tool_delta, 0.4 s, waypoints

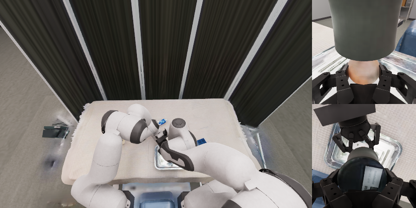R 113 940 373, 1 100 -2, 92 0 40, 79. L 110 1072 380, 56 40 -73, -79 1 -61, 51. Camera 1099, 0 78 63, 100 0 0

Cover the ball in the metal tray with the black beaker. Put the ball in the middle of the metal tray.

R504500514500502500460 L500500500500500500460
